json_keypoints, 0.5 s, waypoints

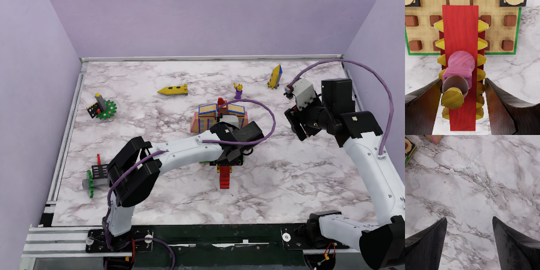R 296 -251 208, 62 26 -74, 57 -79 21, 55. L 240 -28 74, 49 0 -87, -1 -100 0, 50. Camera -166 52 944, 50 -1 -87, -1 -100 0
{"right": {"points": [220.8, -282.0, 296.8, 274.0, -221.4, 200.4, 317.4, -281.1, 216.3]}, "left": {"points": [181.0, -27.8, 178.6, 240.2, -63.3, 74.3, 240.5, 6.9, 74.2]}}

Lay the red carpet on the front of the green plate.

{"right": {"points": [220.5, -282.1, 296.7, 273.4, -221.2, 200.0, 317.1, -281.4, 216.0]}, "left": {"points": [174.6, -25.4, 159.9, 238.3, -39.7, 58.2, 238.1, -10.3, 58.1]}}
